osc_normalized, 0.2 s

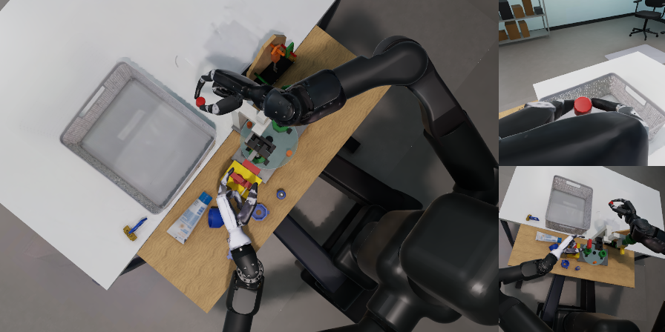R 586 8 354, 45 85 -29, 88 -48 -4, 18, tips -30 98 159, -34 136 174, -32 94 110, -52 98 108, -68 101 103. L 416 77 193, 0 -100 9, 100 0 -1, 57, tips -7 103 161, -6 180 165, 9 105 109, 27 109 111, 48 115 108. Camera 356 140 1351, 6 -8 -99, -81 -59 0

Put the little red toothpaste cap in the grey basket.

[0.027, 0.170, -0.042, 0.068, -0.016, -0.051, 1.00, 0.000, 0.000, 0.000, 0.000, 0.000, 0.000, 0.000, 0.000, 0.000, 0.000, 0.000, 0.000, 0.000, 0.000, 0.000, 0.000, 0.000, 0.000, 0.000, 0.000, 0.000, -0.96, 0.000, 0.000, 0.000, 0.000, 0.000, 0.000, 0.000, 0.000, 0.000, 0.000, 0.000, 0.000, 0.000, 0.000, 0.000]
